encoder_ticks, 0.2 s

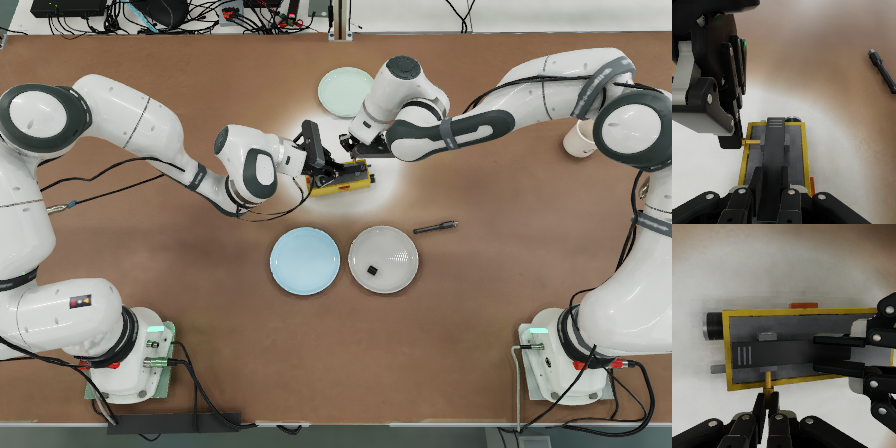R joints 1 51 47 -100 -38 142 -127, 496 -25 65, -2 26 -97, -18 95 26, 8. L joints 12 60 -59 -128 -18 198 83, 442 17 70, 14 -74 -66, -98 -17 -1, 19. Camera -91 17 1055, 35 1 -94, 0 -100 -1
2054,2627,2580,915,1615,3668,600,8,2180,2731,1372,595,1840,4301,2993,19

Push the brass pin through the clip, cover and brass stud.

2049,2621,2582,900,1614,3676,604,0,2175,2747,1381,602,1845,4312,2997,0
